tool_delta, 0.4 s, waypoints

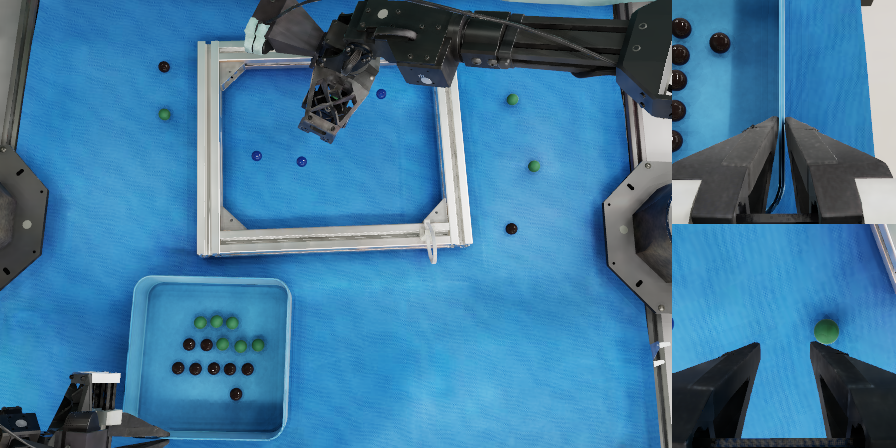R 15 739 330, -18 98 7, 40 0 92, 28. L -184 730 -96, 73 68 -1, -2 0 -100, 3. Camera 791, 3 98 21, 100 -3 0

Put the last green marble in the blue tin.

R496525503500500502501 L500500500500500500497
